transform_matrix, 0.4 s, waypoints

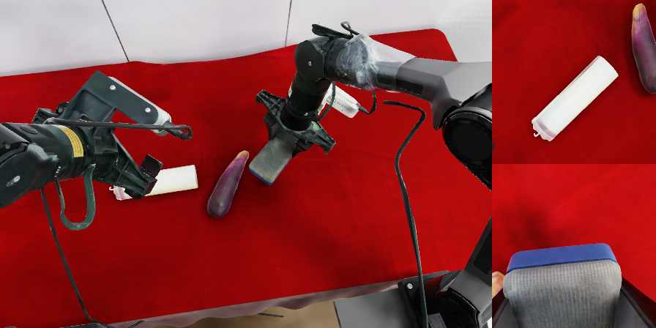R 321 -111 91, -7 16 -98, -75 -66 -5, 49. L 252 148 269, 46 -22 -86, -64 -75 -14, 100. Camera -4 15 715, 42 -6 -90, -15 -99 0
right matrix: 0.653 -0.753 -0.074 0.321 -0.738 -0.656 0.162 -0.111 -0.171 -0.051 -0.984 0.091; gripper: 0.049
left matrix: 0.616 -0.642 0.456 0.252 -0.619 -0.753 -0.225 0.148 0.488 -0.144 -0.861 0.269; gripper: 0.100

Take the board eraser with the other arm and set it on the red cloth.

right matrix: 0.620 -0.784 -0.004 0.335 -0.759 -0.601 0.249 -0.092 -0.198 -0.151 -0.968 0.127; gripper: 0.030
left matrix: 0.547 -0.729 0.412 0.281 -0.726 -0.658 -0.201 0.087 0.418 -0.189 -0.889 0.239
